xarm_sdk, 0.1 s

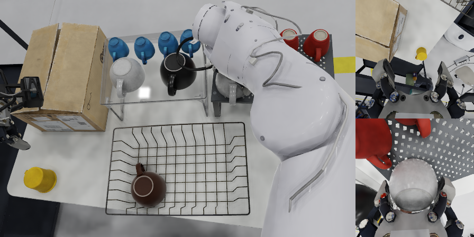R 560 -208 150, 11 -8 -99, -54 -84 1, 105. L 382 309 264, 4 -8 -100, -91 -41 0, 106. Camera 155 -209 887, 36 19 -91, 6 -98 -18
right.set_servo_cartesian([560.1, -207.8, 150.1, 179.5, -7.9, -32.8])
right.set_gripper_position(839)
left.set_servo_cartesian([382.2, 309.0, 263.6, -179.8, -5.1, -65.6])
left.set_gripper_position(840)

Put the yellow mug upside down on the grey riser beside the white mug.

right.set_servo_cartesian([559.7, -210.1, 176.7, 179.6, -7.9, -32.9])
right.set_gripper_position(850)
left.set_servo_cartesian([366.9, 322.5, 237.8, -179.9, -4.6, -69.0])
left.set_gripper_position(844)
